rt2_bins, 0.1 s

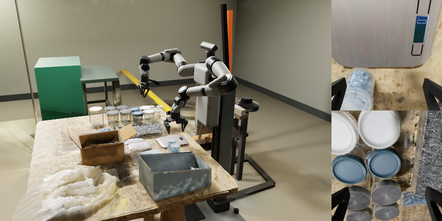R 371 -262 213, 14 8 -99, 9 99 9, 89. L 293 173 95, -3 -1 -100, -100 0 3, 89. Camera 917 1698 831, -32 -88 -34, -94 34 0

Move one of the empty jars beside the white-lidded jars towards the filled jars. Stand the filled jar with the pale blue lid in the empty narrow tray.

0 124 127 125 128 131 129 2 128 128 128 128 128 128 1
